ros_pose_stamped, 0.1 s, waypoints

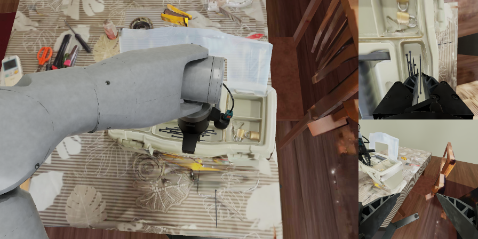R 256 -395 266, 77 31 -56, 39 -92 3, 78. L 359 31 160, -11 2 -99, -98 15 11, 7. Camera 161 10 859, 33 7 -94, 2 -100 -6
right_pose: {position: {x: 0.2562, y: -0.3950, z: 0.2663}, orientation: {x: -0.864, y: -0.182, z: -0.462, w: 0.083}}
right_gripper: {position: 0.0784}
left_pose: {position: {x: 0.3595, y: 0.0314, z: 0.1605}, orientation: {x: 0.652, y: -0.756, z: -0.044, w: 0.036}}
left_gripper: {position: 0.0069}

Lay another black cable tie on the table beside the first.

left_pose: {position: {x: 0.3581, y: 0.0322, z: 0.1581}, orientation: {x: 0.652, y: -0.756, z: -0.046, w: 0.036}}
left_gripper: {position: 0.0000}
